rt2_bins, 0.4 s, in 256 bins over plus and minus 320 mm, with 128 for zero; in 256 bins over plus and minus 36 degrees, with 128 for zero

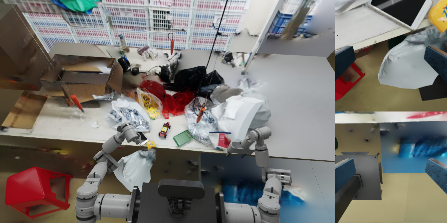R 408 -416 126, 0 2 -100, -1 -100 -2, 94. L 465 332 138, 16 8 -98, -32 -94 -13, 94. Camera -95 47 1376, 56 2 -83, 7 -100 2

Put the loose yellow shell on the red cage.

0 128 128 128 128 128 128 0 134 100 121 115 92 164 0
